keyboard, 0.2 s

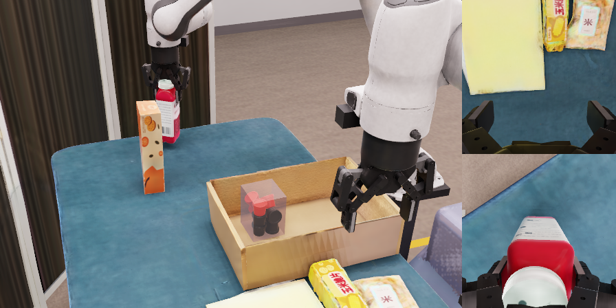R -181 649 1426, 0 100 -2, 98 0 -21, 51. L 212 490 640, 0 100 1, 96 0 28, 85. Camera 810, 0 51 86, 100 0 0

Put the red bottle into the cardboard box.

R> r1 x40
